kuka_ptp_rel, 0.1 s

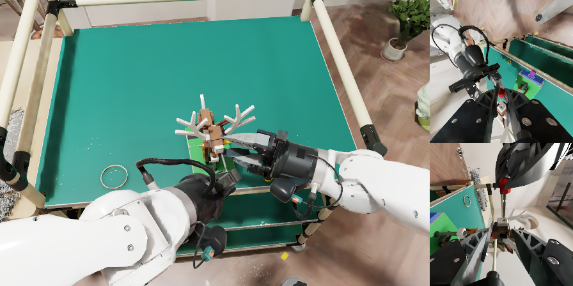R joints -11 -42 -30 -79 -23 -29 -45, 501 -47 188, 37 93 1, 4 -3 100, 43. L joints 0 -44 15 -123 23 21 -36, 425 -39 200, 55 -53 -65, -14 71 -69, 12. Camera 179 6 746, 51 -5 -86, -9 -100 1

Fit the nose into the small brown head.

R: PTP_REL {A1 0.02, A2 -0.14, A3 0.04, A4 0.03, A5 0.00, A6 0.06, A7 0.09}
R: GRIP(43.2)
L: PTP_REL {A1 0.02, A2 -0.02, A3 0.01, A4 0.12, A5 0.00, A6 -0.04, A7 0.05}
L: GRIP(0.0)
